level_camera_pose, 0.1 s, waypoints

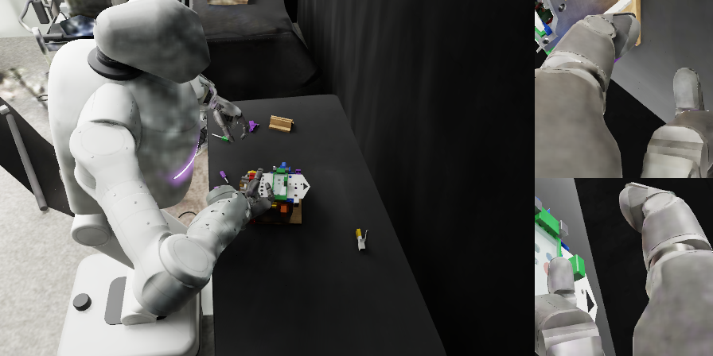R -16 858 806, 8 1 100, -30 -95 3, 48, tips -51 -67 200, -48 -125 200, -24 -78 97, -5 -82 91, 16 -87 80. L -109 941 1086, 22 78 -59, 72 28 63, 34, tips -47 73 197, -45 115 197, -25 77 99, -5 79 94, 14 83 85. Camera 1058, 0 73 69, 100 0 0
R496715452508501600470405503048t500500500i500500500m500500500r500500500l500500500 L473735522522578441572528563034t500500500i500500500m500500500r500500500l500500500

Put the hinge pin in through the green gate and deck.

R496715451508501600470405503049t500499500 L470737525523579443570528566036t500501500i500499500
